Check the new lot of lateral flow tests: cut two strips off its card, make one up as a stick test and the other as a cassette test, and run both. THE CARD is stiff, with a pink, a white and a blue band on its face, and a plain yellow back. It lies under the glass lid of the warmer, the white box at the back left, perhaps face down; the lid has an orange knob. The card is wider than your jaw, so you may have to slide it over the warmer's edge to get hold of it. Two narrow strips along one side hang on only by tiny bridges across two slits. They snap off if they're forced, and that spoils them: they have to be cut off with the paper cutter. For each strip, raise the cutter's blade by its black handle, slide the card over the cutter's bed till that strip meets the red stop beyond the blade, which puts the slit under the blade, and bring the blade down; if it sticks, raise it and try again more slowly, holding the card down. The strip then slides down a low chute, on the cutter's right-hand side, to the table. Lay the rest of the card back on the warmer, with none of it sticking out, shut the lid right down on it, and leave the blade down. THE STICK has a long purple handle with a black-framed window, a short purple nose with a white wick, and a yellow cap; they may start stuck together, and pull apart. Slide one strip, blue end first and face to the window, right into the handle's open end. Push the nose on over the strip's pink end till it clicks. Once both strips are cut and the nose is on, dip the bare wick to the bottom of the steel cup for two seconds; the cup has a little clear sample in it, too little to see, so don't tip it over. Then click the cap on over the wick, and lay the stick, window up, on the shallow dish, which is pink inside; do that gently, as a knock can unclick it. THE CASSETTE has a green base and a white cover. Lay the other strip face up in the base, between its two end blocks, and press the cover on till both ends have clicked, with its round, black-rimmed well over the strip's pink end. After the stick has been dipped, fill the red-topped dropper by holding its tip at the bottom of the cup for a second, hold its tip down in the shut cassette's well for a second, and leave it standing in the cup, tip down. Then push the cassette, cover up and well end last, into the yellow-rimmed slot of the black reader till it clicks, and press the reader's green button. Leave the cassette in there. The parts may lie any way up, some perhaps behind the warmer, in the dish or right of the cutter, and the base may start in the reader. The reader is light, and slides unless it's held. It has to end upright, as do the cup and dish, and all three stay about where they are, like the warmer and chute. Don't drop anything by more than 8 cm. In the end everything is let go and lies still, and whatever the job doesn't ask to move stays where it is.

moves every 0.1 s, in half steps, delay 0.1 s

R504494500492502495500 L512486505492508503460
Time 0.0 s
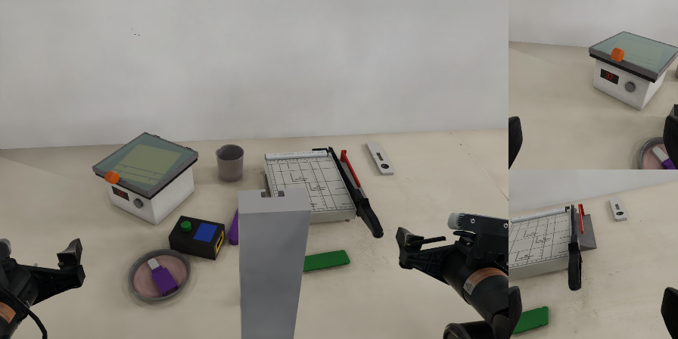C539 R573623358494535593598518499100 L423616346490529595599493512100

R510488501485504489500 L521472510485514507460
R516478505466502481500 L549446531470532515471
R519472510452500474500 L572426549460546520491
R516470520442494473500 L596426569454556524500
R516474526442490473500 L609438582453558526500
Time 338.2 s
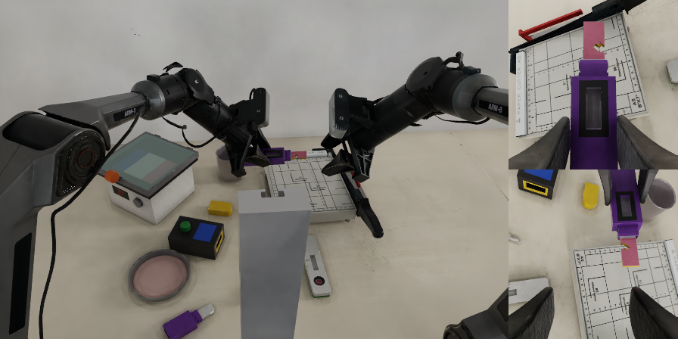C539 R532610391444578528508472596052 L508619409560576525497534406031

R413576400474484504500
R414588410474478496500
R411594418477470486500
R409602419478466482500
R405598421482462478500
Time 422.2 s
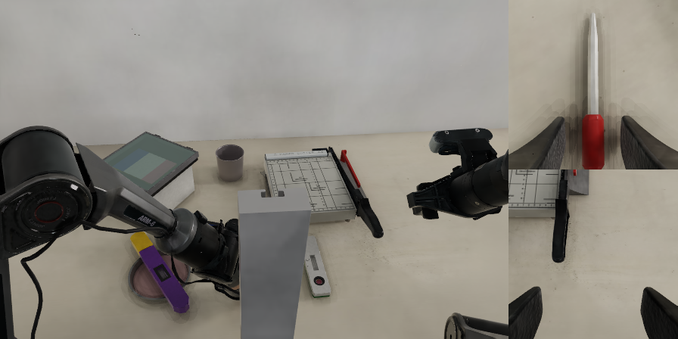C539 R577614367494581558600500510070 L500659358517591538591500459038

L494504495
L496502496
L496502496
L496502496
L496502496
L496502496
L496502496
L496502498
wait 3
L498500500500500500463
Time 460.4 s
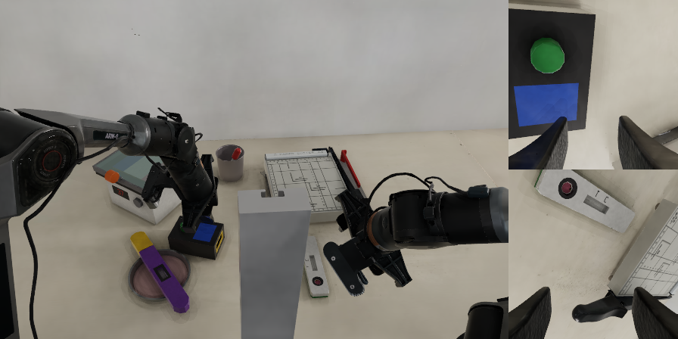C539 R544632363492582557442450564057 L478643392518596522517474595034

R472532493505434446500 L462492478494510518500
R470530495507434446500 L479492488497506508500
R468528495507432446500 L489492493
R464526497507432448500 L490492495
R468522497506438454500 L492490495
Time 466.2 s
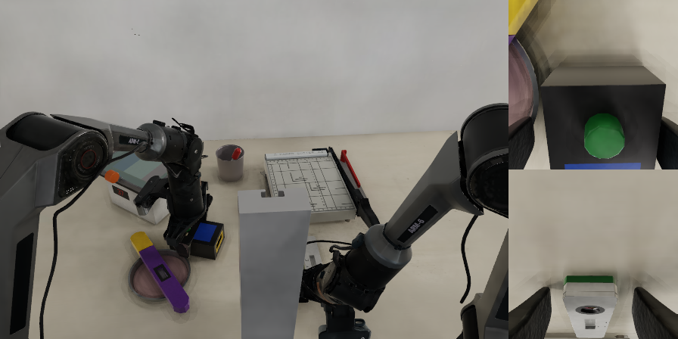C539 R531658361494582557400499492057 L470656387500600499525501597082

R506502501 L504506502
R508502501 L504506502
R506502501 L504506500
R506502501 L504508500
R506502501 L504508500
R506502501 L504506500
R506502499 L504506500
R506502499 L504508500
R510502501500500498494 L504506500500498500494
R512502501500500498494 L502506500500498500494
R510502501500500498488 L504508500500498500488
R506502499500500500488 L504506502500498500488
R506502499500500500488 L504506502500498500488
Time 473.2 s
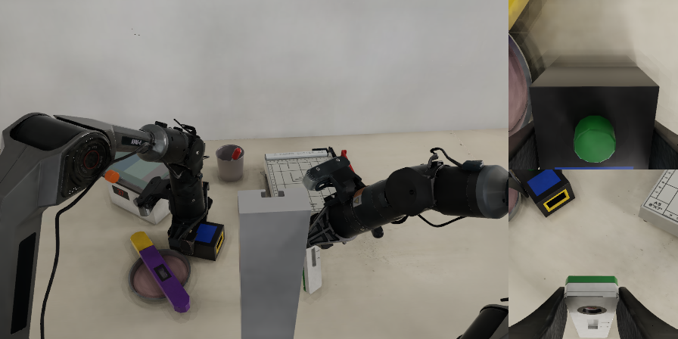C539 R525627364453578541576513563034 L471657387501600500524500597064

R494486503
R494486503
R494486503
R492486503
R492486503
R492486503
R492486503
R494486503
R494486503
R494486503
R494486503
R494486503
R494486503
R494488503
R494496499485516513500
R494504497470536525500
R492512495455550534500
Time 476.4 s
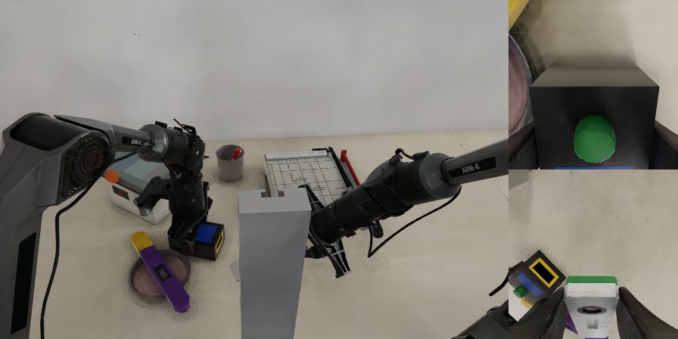C539 R519641369446581522535545418034 L471657387501600500524500597064

R488546525442566521500
R490548527442566521500
R492546525448560519500
R492542521454554516500
R493530513465540513500
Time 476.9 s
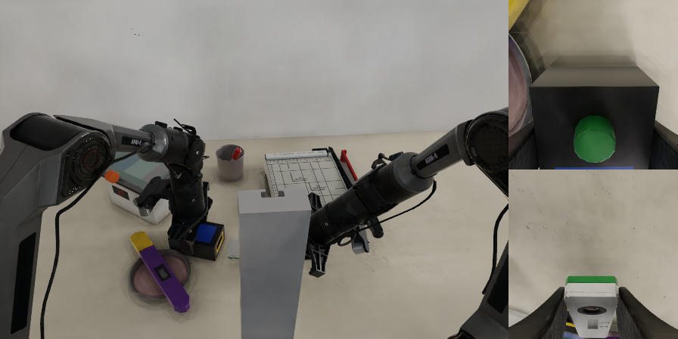C539 R518650375446582517491515402034 L471657387501600500524500597064

R493520507473530512500
R494510501483516509500
R494506497489508507500
R494502495491504505500
R492502495493504505500
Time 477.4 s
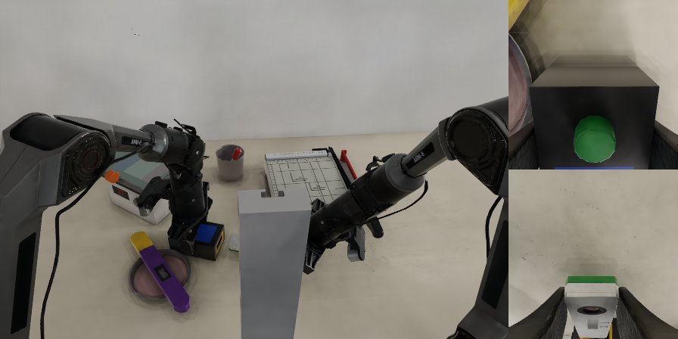C539 R518653377446583517476504403034 L471657387501600500524500597064

R492502495493502505500
R495502493493502505500
R495502493493502505500
R495502493493500505500
R495502493493500505500
R495502493493502505500
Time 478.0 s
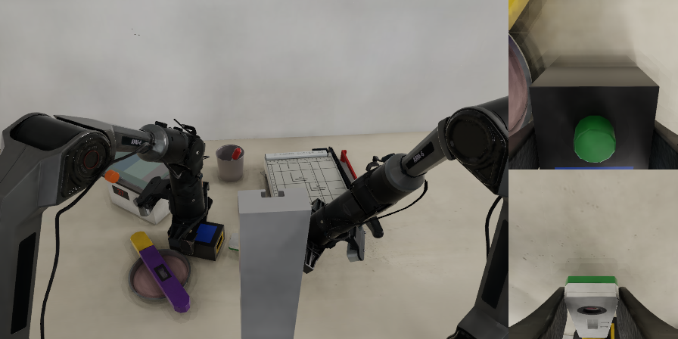C539 R517653377446582517475503403034 L471657387501600500524500597064

R495502493494500503500
R495502493496500504500
R495502493496500504500
R495504491496500504500
R495504491494500503500
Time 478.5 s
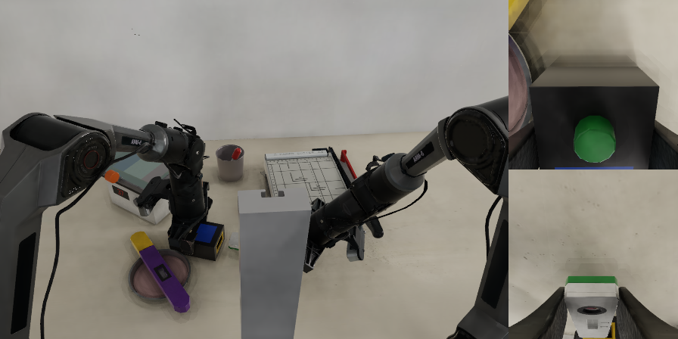C539 R517653378446582517474503403034 L471657387501600500524500597064

R495504491494500503500
R495504491494500503500
R495504491496500504500
R495504491496500504500
R495504491496500504500
R497504492494500503500
R497504490494500503500
R497504490494500503500
R497504490496500504500
R497504490496498504500
R497504490494500503500
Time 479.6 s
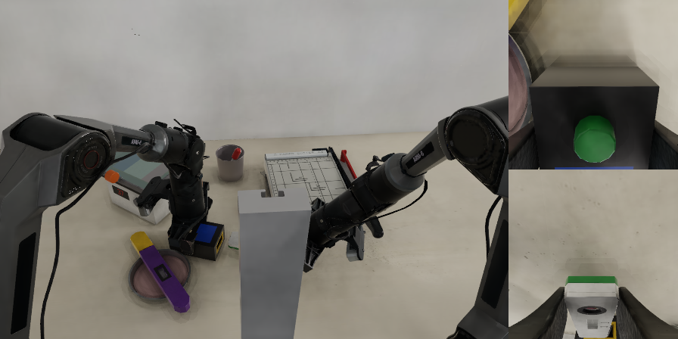C539 R517653378445582517474503404034 L471657387501600500524500597064

R497504490494500503500
R497504490494500503500
R497504490494500503500
R497504490494500503500
R497504490494500503500
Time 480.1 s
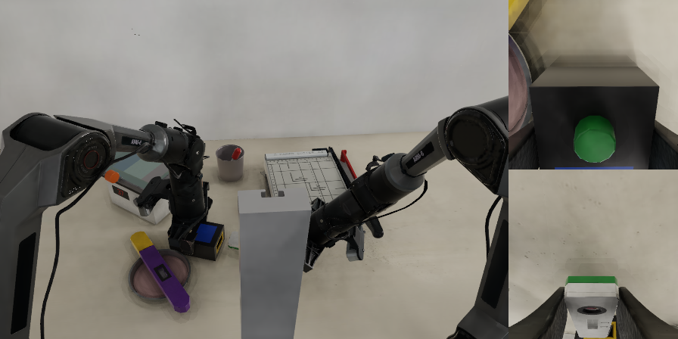C539 R517653378445582517474503404034 L471657387501600500524500597064

R497504490494500503500
R497504490494500503500
R497504492
R499504492
R500504496
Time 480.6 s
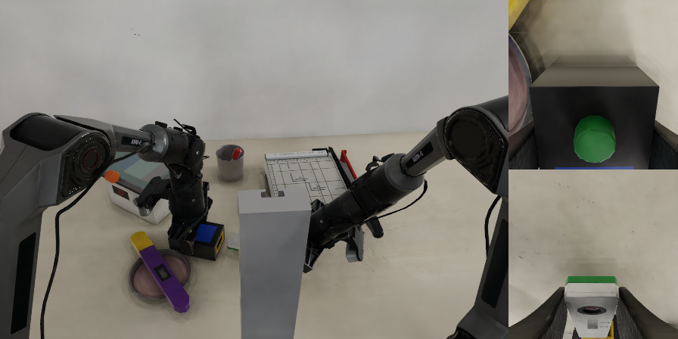C539 R517653377444582516474501403034 L471657387501600500524500597064

R500502496
R500502496
R500502496
hold
R496502496
R492504495
R483506492500504502500
R475508492500506502500
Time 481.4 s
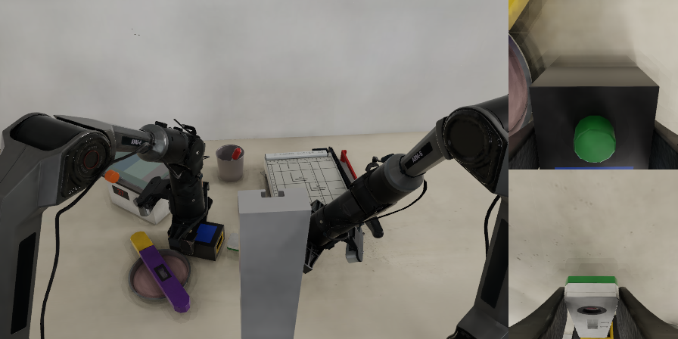C539 R516654377444581515474500404034 L471657387501600500524500597064

R477508492
R484508495
R492508495
R494510497
R494508503
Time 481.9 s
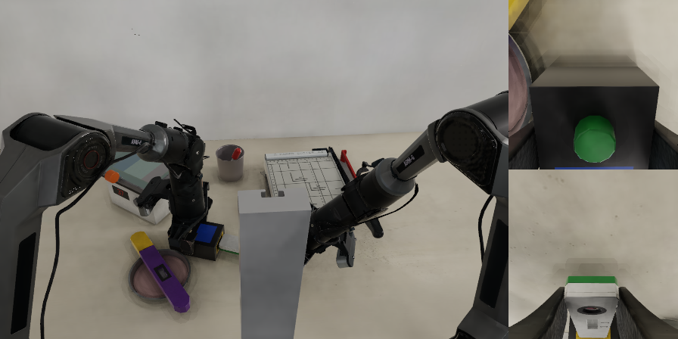C539 R512654376443581516471499404034 L471657387501600500524500597064

R495506508
R495498510
R493494511
R491492505
R490494501
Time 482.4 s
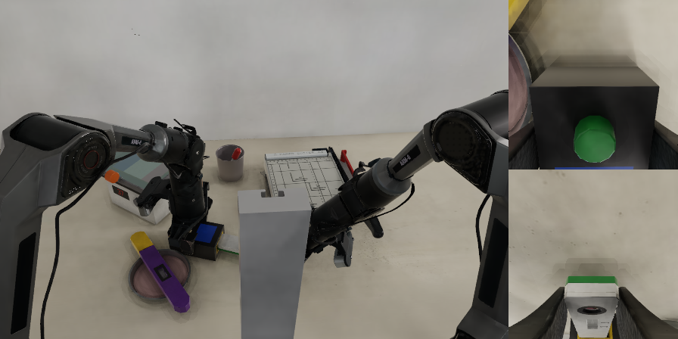C539 R512655377444581516471499404034 L471657387501600500525500597064

R486496499
R484498501
R481498506
R475500510
R477500510
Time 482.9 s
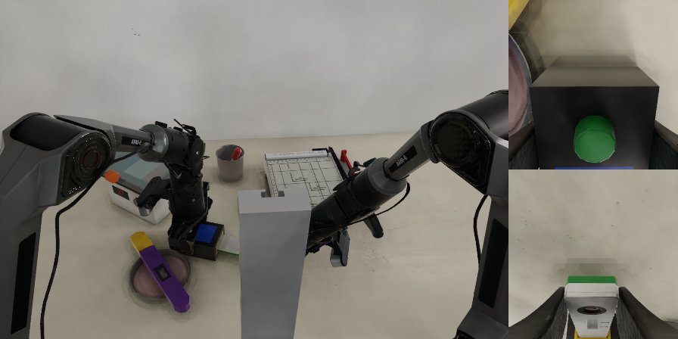C539 R509655377444581516471500404034 L471657387501600500525500597064

R483500509
R489500505
R494500503
R498500504
R498500504
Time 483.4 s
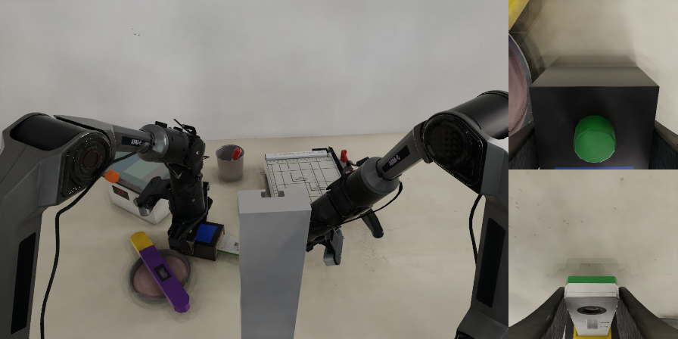C539 R507655377444581516472499404034 L471657387501600500525500597064

R498500504
R498500504
R498498504
R498498504
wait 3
R489500505
R483500507
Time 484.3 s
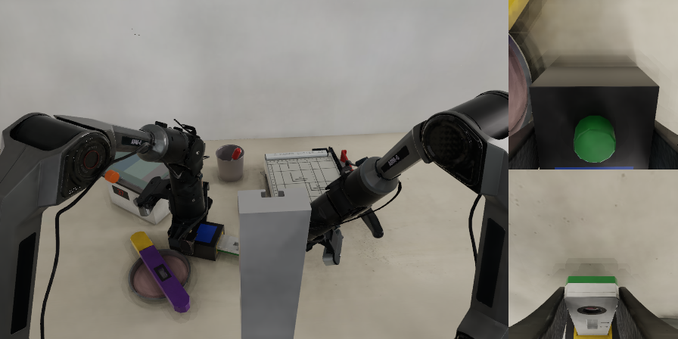C539 R507655377444581517471500404034 L471657387501600500525500597064

R465500513
R450498516
R440498519
R440500519
R448496515 L504500498
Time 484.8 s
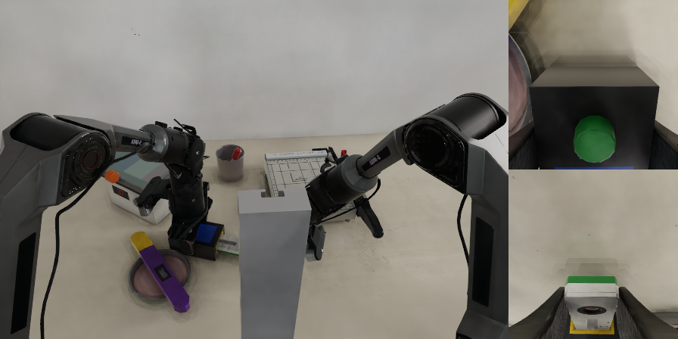C539 R497655380444581517472500404034 L471657387501600500525500597064

R457494512500502502500 L508500497500500498500
R467488509 L514498495
R471486505502502504500 L521498494500500496500
R471480505503500506500 L529496493501502494500
R467476505503500508500 L535496491501502492500
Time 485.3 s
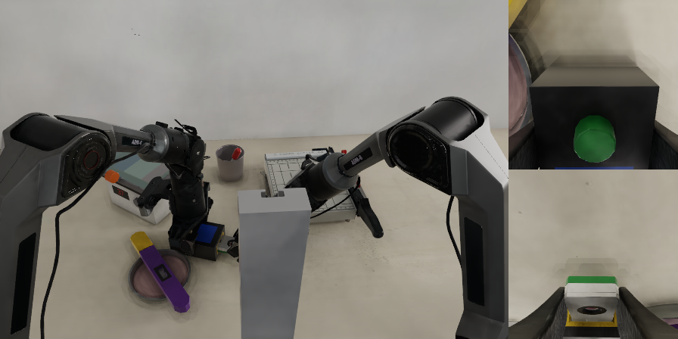C539 R491655382444581517472501404034 L471657387500600500525500597064

R467474505503500508500 L539496491501502490500
R461470507503498510500 L545494490501502490500
R461470507503500510500 L545494490501502490500
R463470505503500510500 L543494490501502490500
R463470505503500510500 L543494490501502490500
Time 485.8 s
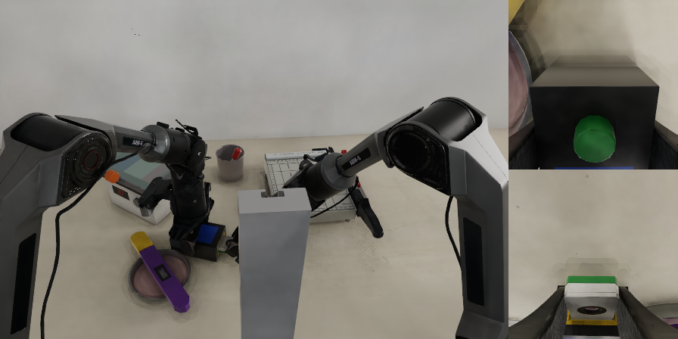C539 R490655382444581517473501404034 L471657387500600500526500597064

R463470505503500510500 L543494490501502490500
R467474505501500508500 L537496491501502492500
R471478505501500508500 L531496493501500492500
R480484504501502506500 L520498496501500494500
R488492505500502504500 L510498499500500496500
R491496505 L502500500500498498500
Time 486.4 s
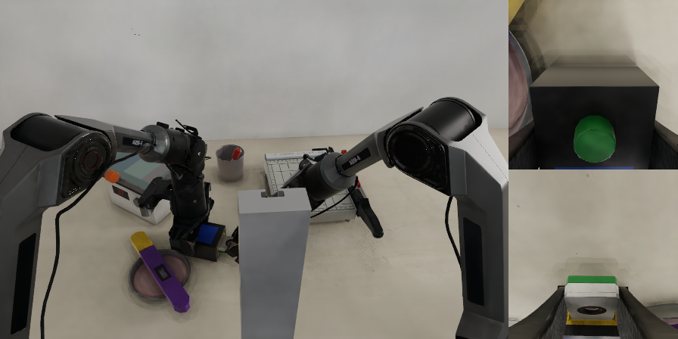C539 R490655382444581517473501404034 L471657387500600500526500597064

R495500506500504502500 L496500502
R498500504 L494500501498498500500
R500502504 L494500503
R500502504 L494500503
R500500504 L496500504
R500500504 L495500506
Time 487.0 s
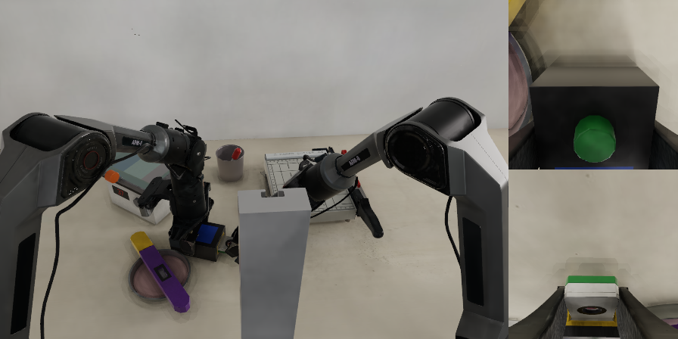C539 R490655382444581517473501404034 L471657387500600500525500597064

R500500504 L495500506
R500500504 L495500506
R500500504 L495500506
R500502504 L495500506
L498500504
L498500504
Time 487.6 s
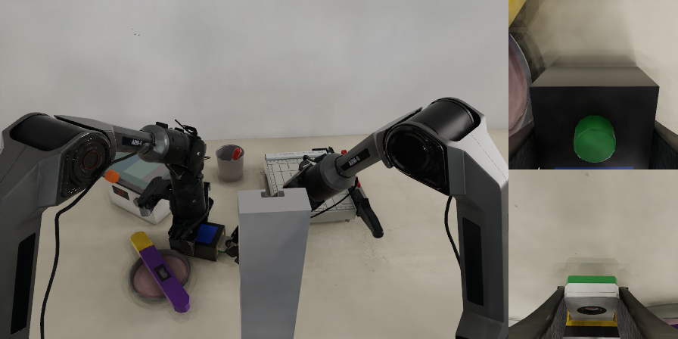C539 R490655382444581517472501404034 L471657387500600500526500597064

L498500504
L498500504
R502500502498502500523 L498500504500498500514
R502500502498502500523 L498500504500496500511
R500500500498500498514 L498498504500496498506
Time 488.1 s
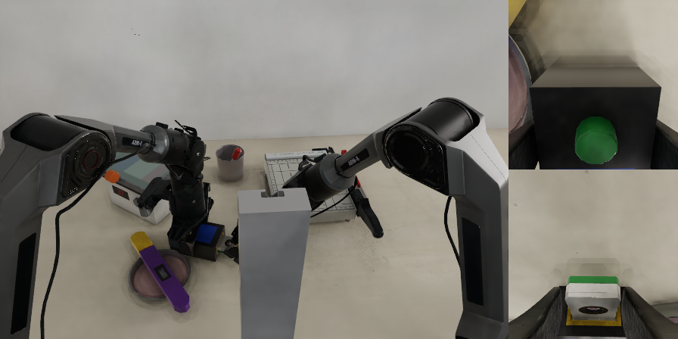C539 R490655382444581518470501404048 L471657387500600500526500597071

R503502494 L499494506
R503502494500494498500 L499492506
R505504494502494498500 L499492506
R503504492502494498500 L499492506
R503504492502494498500 L497492508
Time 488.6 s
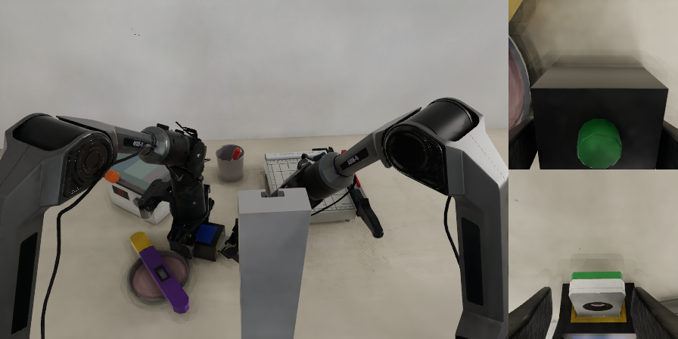C539 R489654383444581518468500405055 L471658387500600499525501597075

R505504492500494496500 L497492508
R507506493500494496500 L497492506
R507504493500494498500 L499492506
R511488491502494498500 L499474506
R517472487502494498500 L497456506
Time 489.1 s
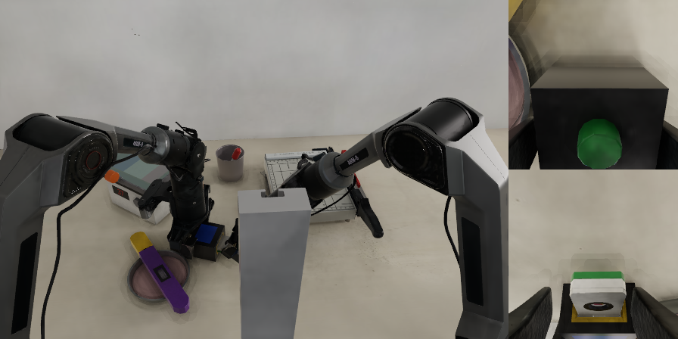C539 R489654383444581519468500405055 L471658387500600499525501597075

R530442485500494498500 L497440506
R540420480500494496500 L497426508
R555426489511482493500 L488418517521498490500
R566444500523472488500 L476414524538500483500
R589452512540456482500 L474428526540500482500
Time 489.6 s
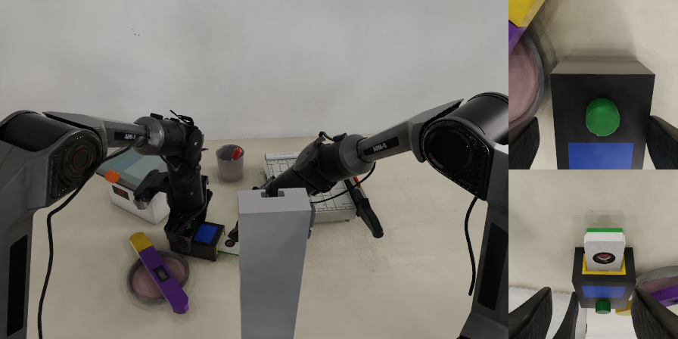C539 R494641384443580521471504404055 L470650386502600501525498597075

R605446518552446477500 L479444528533500485500
R617444515559438469500 L490462523523500490500
R622444509561438465500 L496470518515500493500
R623452499560438461500 L499476514511500495500
R621456491558438457500 L499476512508500497500
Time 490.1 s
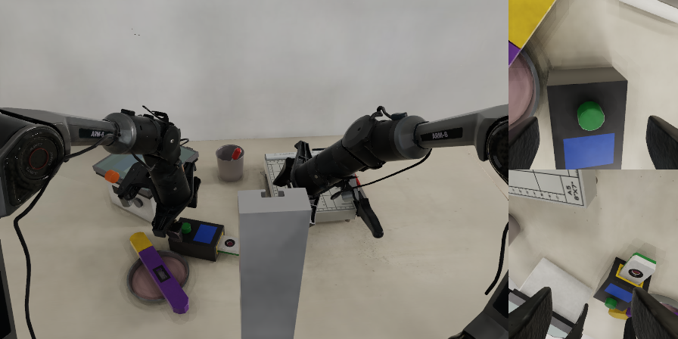C539 R515628389446578532504540409055 L467644388508599515524483596075

R620462483555438451500 L499476512508500497500
R619466477553440449500 L499476512506500497500
R619472469549442444500 L499476512506500497500
R618476464548442440500 L499476512506500497500
R614482456544444436500 L499476514508500497500
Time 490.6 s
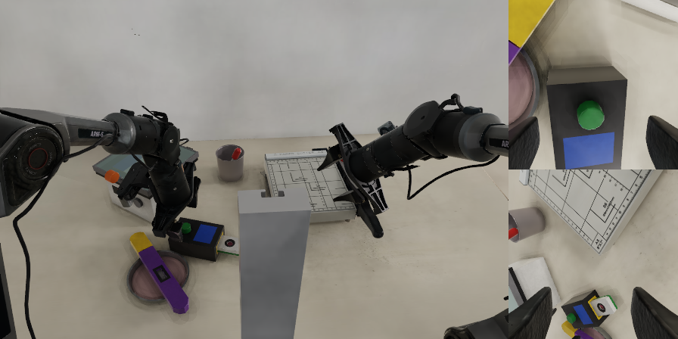C539 R540618387457578545552563442055 L467644388509598515524483596075

R613486450540444433500 L497478514508500499500
R610492444535446429500 L497478514508500499500
R606496439531446426500 L499476514508500497500
R602502435525448424500 L499476512506500497500
R599504431521448422500 L499478512506500497500
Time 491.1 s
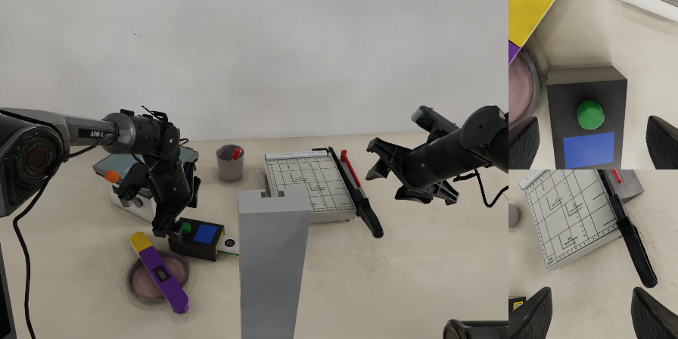C539 R560613380473579555586545478055 L467644388509598515524483596075

R586508434514454429500 L499476514508500499500
R574510436508460434500 L499476514508500499500
R553512451503470450500 L497476514508500499500
R538512461499478464500 L497476514508500497500
R522512474498486478500 L499478514508500497500
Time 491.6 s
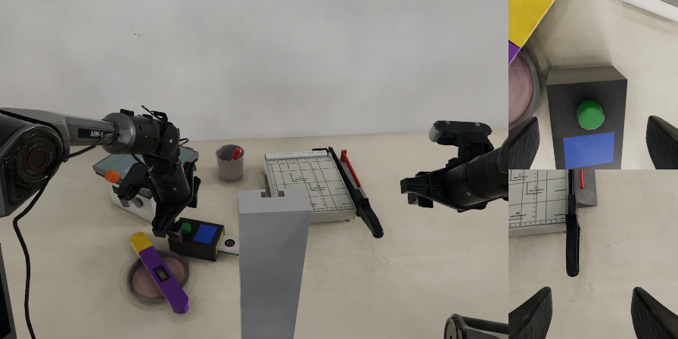C539 R575613369491580559600506506055 L467644388509598515524483596075

R512512481497492486500 L499478512506500497500
R507512485495494489500 L497478512506500499500
R507512487495496491500 L497476512508500499500
R505512488497496494500 L499476512506500499500
R505510488497496494500 L499478512506500499500
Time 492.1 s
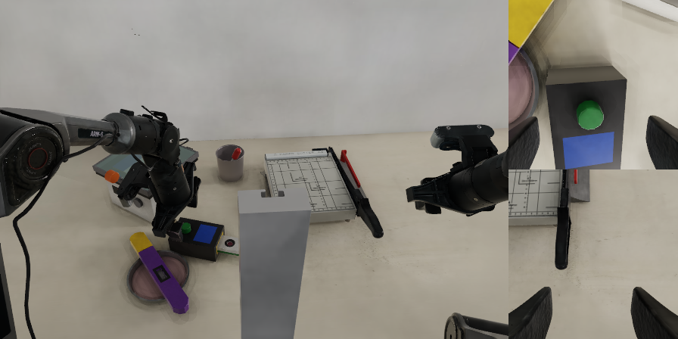C539 R576613369493580559600503508055 L467644388509598515524483595075

R505510488497498494500 L497478512506500499500
R503510488497496494500 L497478512506500499500
R503510488497496494500 L497478512506500499500
R505510490496496496500 L497476512508500499500
R505510490496498496500 L499476512506500499500
R503510488497496494500 L499478512506500499500
R503510490496498496500 L497478512506498497500
R503510490496498496500 L497478512506500499500
R503510490496498496500 L497476512508500499500
R503510490497496494500 L499476512508500499500
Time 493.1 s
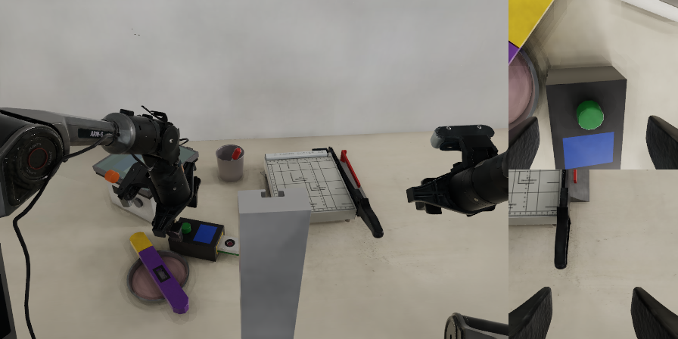C539 R576613368493580559600502508055 L467644388509598515524483596075

R505510488497496494500 L499478512506500499500
R505510488497496494500 L497478512506500497500
R505510490496498496500 L497478512506500499500
R503510490496498496500 L499478512506500499500
R505510490497498494500 L499478512506500499500
R505510488497498494500 L497478512506498499500
R505510490497498494500 L497476512508498499500
R505510490497496494500 L497478512506500499500
R505510490496496496500 L497478512506500499500
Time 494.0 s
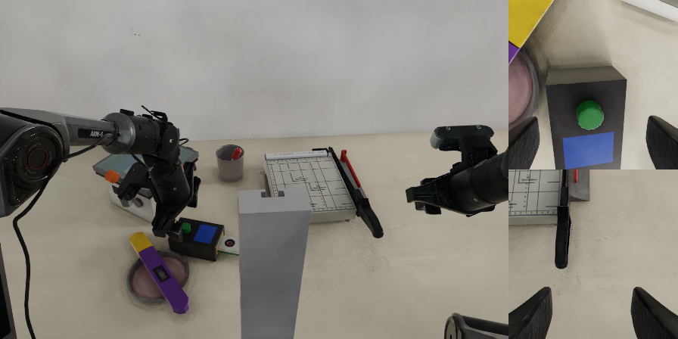C539 R576613368493580559600502508055 L467644388509598515524483595075

R505510490496496496500 L497476512506500499460
R503510490496496496500 L497476512506500499460
R503510490496498496500 L497478512506500499460
R503510490496498496500 L499478512508500499460
R503510490496498496500 L499478512508500499473
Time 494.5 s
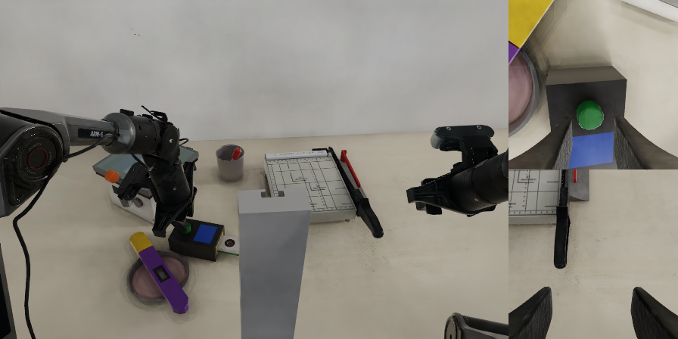C539 R577613368494580559600502508055 L467644388509598515524483595019

R503510490496498496500 L497478512506498499491
R503510490496498496500 L497478512506498499500
R503510490496496496500 L497476512506500499500
R503510490496496496500 L497476512506500497500
R503510490496496496500 L497478512506500499500
R503510490496498496500 L497478512508500499500
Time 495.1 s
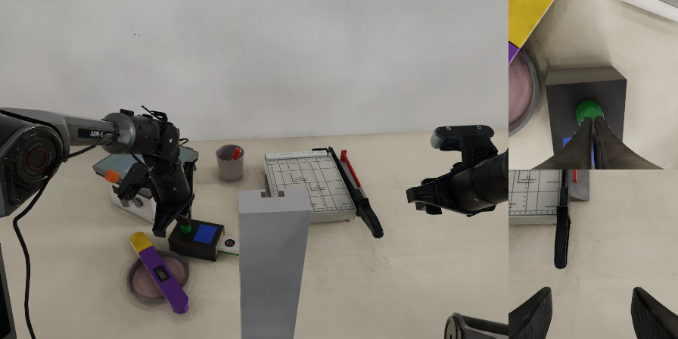C539 R576613368493580559600502508055 L467644388509598515524483595000

R503510490496498496500 L499476512506500499500
R503510490496498496500 L497478512506498499500
R503510490496498496500 L499486508506498499500
R503510490496498496500 L500496502506500499500
R503510490496496496500 L500504500506500499500
R505510490497496494500 L500508498506498499500
R503510490497496494500 L500508498504498498500
R503510490496496496500 L500510498502500500500
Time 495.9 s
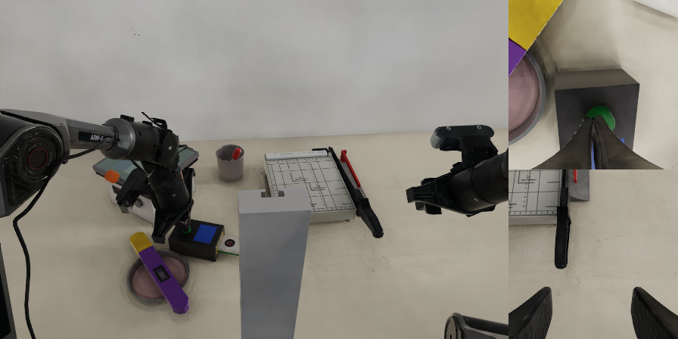C539 R576613368493580559600502508055 L467647386509598515524483596000

R505510490496498496500 L496514496500500502500
R505510490496498496500 L495520491496500502500
R503510490496498496500 L493526487494500503500
R503510490496498496500 L491534485491500505500
R503510490496498496500 L491534485491500505500
R505510490496498496500 L491534485491500505500
R505510490497496494500 L491534485491500505500
R505510490497496494500 L491534485492500503500
R503510490496496496500 L493524487494500503500
R503510490496498496500 L495514489
R503510490496496496500 L496496496498500502500
R503510490496498496500 L498478502502500500500
R503510490496496496500 L501468506
R503510490496498496500 L503456510506502499500
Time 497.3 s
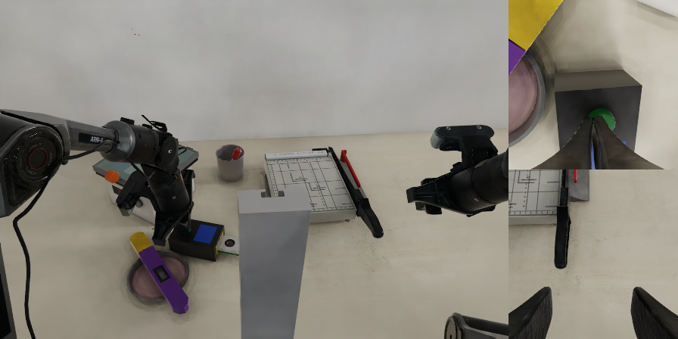C539 R576613368493580559600502508055 L467648386509598516523482596000

R503510490496496496500 L503454512506500499500
R503510490496498496500 L503458512508500499500
R503510490496496496500 L503464512508500499500
R503510490496498496500 L503468512506500499500
R503510490496498496500 L501472512506500499500
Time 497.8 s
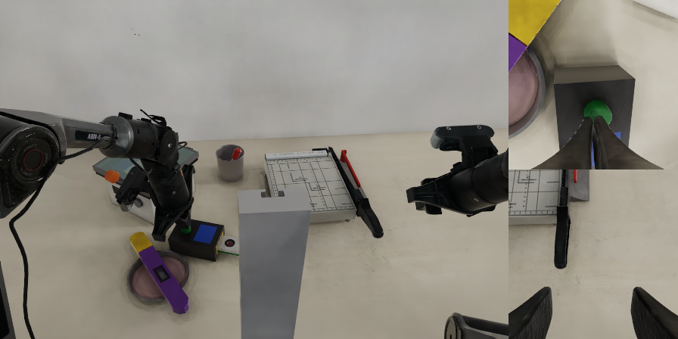C539 R576613368493580559600502508055 L467645386509598516523482596000

R503510490496498496500 L501472512506500499500
R503510490496498496500 L501474510506500499500
R503510490496496496500 L501474510506500499500
R503510490496496496500 L501474510506500499500
R503510490497496494500 L501474510506500499500
R503510490496498496500 L501474510506500499500
R503510490496498496500 L501478510506500499500
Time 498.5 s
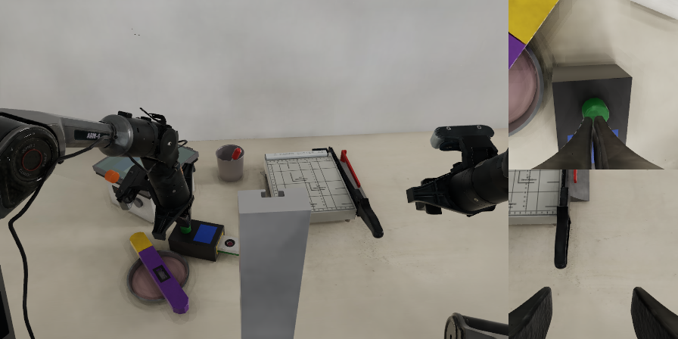C539 R576613368493580559600502508055 L467644387510598517523482595000

R505510490496498496500 L499486506
R505510490496498496500 L498494504
R503510490496496496500 L498496502
R503510490496496496500 L498496502
R503510490496498496500 L498496502
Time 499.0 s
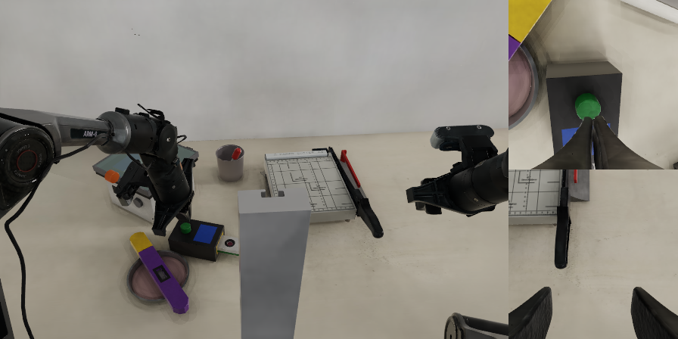C539 R576613368493580559600502508055 L467642387510598518523480595000

R503510490496498496500
R503510490496498496500
R503510490496498496500
R503510490496498496500
R503510490496496496500
R505510490497496494500
R505510490497496494500
R503510490496498496500
R503510490496498496500
R503510490496498496500
R505510490497496494500 L482488498502508500540
R505510490497496494500 L464476499506516503540
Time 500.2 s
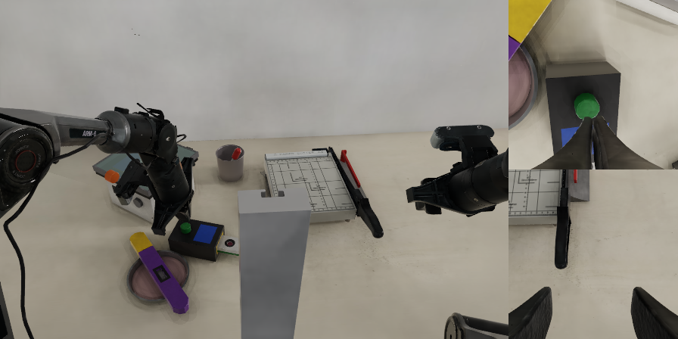C539 R576613368493580559600502508055 L467641388510598519523479595006

R505510490497496494500 L421452487513534507540
R505510490496498496500 L390438474519548510529
R505510490496498496500 L373432456523558516515
R503510490496496496500 L372430448526564520505
R503508490496496496500 L382440433528566527500
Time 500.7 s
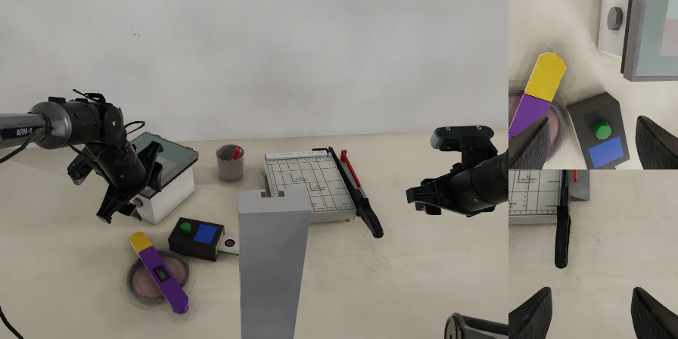C539 R576613368493580559600502508055 L448628385511595530548469582059

R503508492496498496500 L386446423527566531500
R503508492 L401458417527566537500
R503508492 L412464412526564541500
R503506492 L426476409526562547500
R503506492 L436484410524560550500
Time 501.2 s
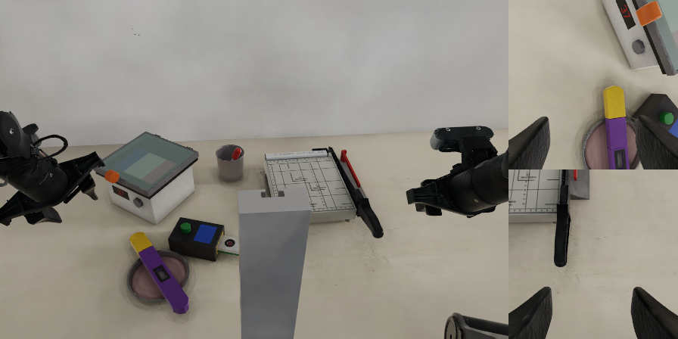C539 R576613368493581559600502508055 L425616368505589545584472546060

R503506492 L455496422520554550500
R503506492 L468502435514546545500
R503506492 L480506456509532533500
R503506492 L489506471506522523500
R503506492 L497506486503512510500
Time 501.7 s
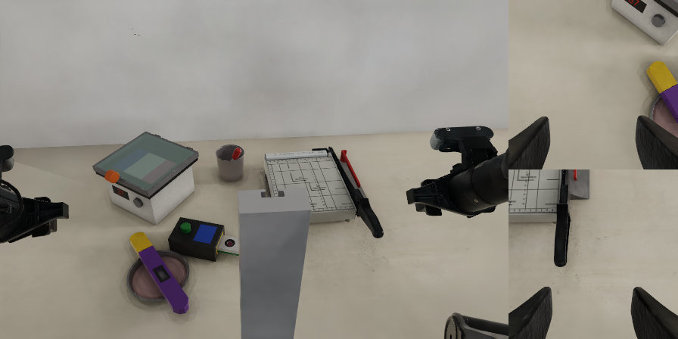C539 R576613368493581559600502508055 L415614354494583556599497515060

R503506492 L503508494500506504500
R503506494 L504508498
R502504496 L504508498
L504508498
L504508498
